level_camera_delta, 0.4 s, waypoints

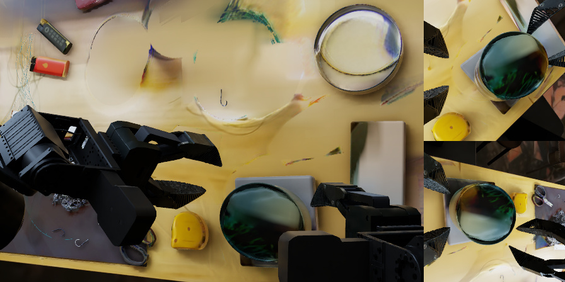R -159 661 -87, -64 77 1, 1 0 100, 51. L -310 668 -25, 35 93 -14, -59 11 -80, 42. Camera 718, -41 91 3, 91 42 0

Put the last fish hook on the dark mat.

R500500500500500500499 L501521577520558527492
